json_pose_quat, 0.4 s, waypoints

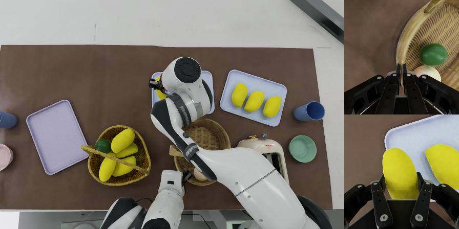R 688 24 90, 16 23 -96, -16 -95 -25, 59. L 323 -60 75, 22 -24 -95, 63 -70 33, 6. Camera 454 -4 851, 16 -2 -99, 0 -100 2
{"right": {"position": [0.688, 0.024, 0.090], "rotation": [0.122, -0.986, 0.088, -0.071], "gripper": 0.059}, "left": {"position": [0.323, -0.060, 0.075], "rotation": [0.155, 0.920, 0.355, 0.060], "gripper": 0.006}}

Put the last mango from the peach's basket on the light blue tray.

{"right": {"position": [0.689, 0.021, 0.088], "rotation": [0.124, -0.985, 0.092, -0.073], "gripper": 0.019}, "left": {"position": [0.322, -0.059, 0.075], "gripper": 0.000}}
